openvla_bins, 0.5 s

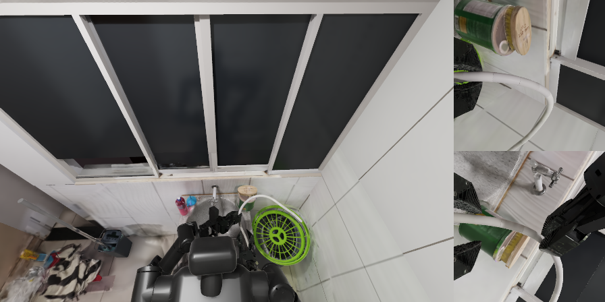R 104 483 1111, -7 -68 73, 86 -41 -31, 39. L 76 371 1093, 76 -20 62, 65 25 -72, 13. Camera 1318, 1 -65 -76

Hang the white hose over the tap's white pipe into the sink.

140 152 85 129 123 127 108 123 124 127 128 130 131 0
